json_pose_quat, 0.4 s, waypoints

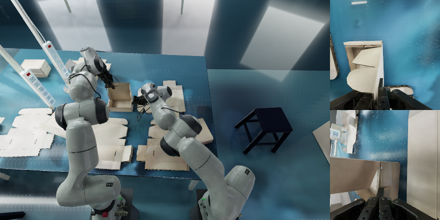R 684 237 58, 15 78 -61, 8 -62 -78, 0. L 746 379 166, 2 -25 -97, 100 0 2, 3. Camera -138 -7 1170, 56 0 -83, 1 -100 1
{"right": {"position": [0.684, 0.237, 0.058], "rotation": [0.433, -0.897, -0.004, -0.085], "gripper": 0.000}, "left": {"position": [0.746, 0.379, 0.166], "rotation": [0.095, 0.702, 0.701, -0.084], "gripper": 0.003}}

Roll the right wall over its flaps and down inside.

{"right": {"position": [0.678, 0.237, 0.064], "rotation": [0.436, -0.897, -0.006, -0.080]}, "left": {"position": [0.750, 0.379, 0.165], "rotation": [0.097, 0.699, 0.704, -0.081], "gripper": 0.000}}
